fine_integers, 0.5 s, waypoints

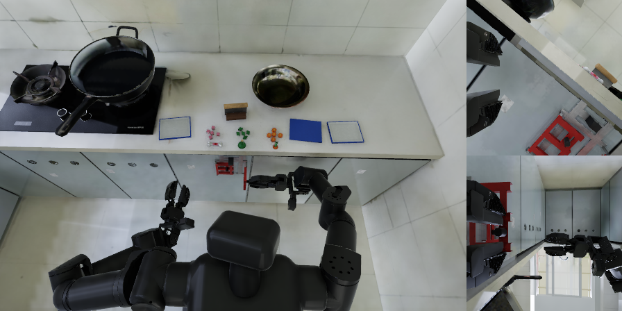R 440 -47 -160, -1 100 1, 0 -1 100, 27. L 395 275 -110, 99 -9 -5, -10 -63 -77, 36. Camera -13 26 961, 47 1 -88, 3 -100 0
43959,-4654,-16009,130,-22086,-22322,2689,39477,27500,-11040,-17365,9140,-17229,3634

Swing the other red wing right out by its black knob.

43939,-7564,-13687,-3048,-22224,-21824,2778,40496,23920,-11821,-16745,9335,-16135,3566
